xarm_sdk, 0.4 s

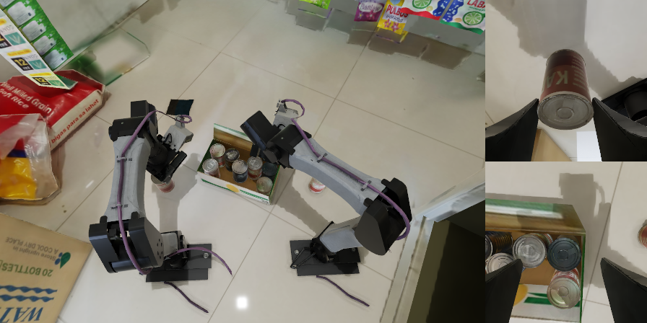R 269 -80 168, 62 -18 -76, -34 -94 -6, 82. L 210 258 171, 18 -9 -98, -64 -77 -5, 53. Camera -158 19 900, 48 0 -88, -3 -100 -2
right.set_servo_cartesian([269.4, -80.1, 168.0, -175.6, -40.0, -22.6])
right.set_gripper_position(798)
left.set_servo_cartesian([210.4, 258.3, 171.1, -177.4, -11.4, -40.2])
left.set_gripper_position(516)

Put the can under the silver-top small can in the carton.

right.set_servo_cartesian([250.0, -126.1, 159.0, -178.5, -32.5, -11.5])
right.set_gripper_position(805)
left.set_servo_cartesian([226.3, 203.3, 194.5, -175.3, -13.4, -49.1])
left.set_gripper_position(381)
